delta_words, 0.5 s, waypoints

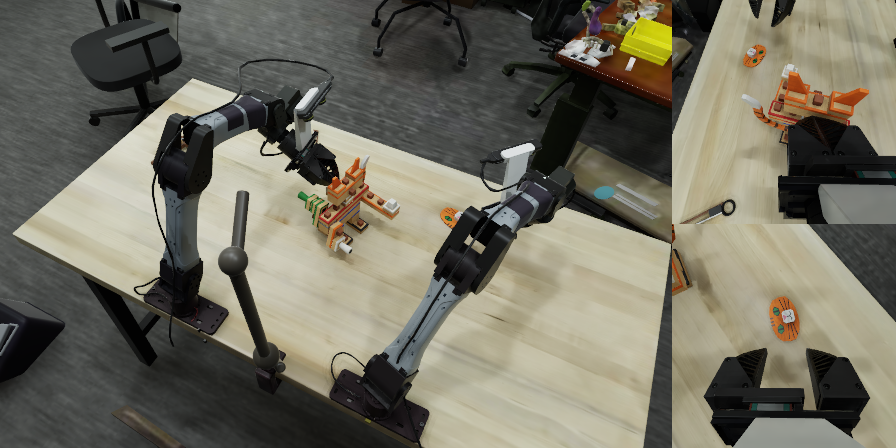R 365 970 812, -31 77 56, 90 4 43, 63. L 0 892 860, 76 54 -35, -42 0 -91, 0. Camera 1064, 0 78 63, 100 0 0

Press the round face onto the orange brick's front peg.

R left 9 down 23 away 45 tipaway 6 ccw 13 tipleft 2 close 3 L right 0
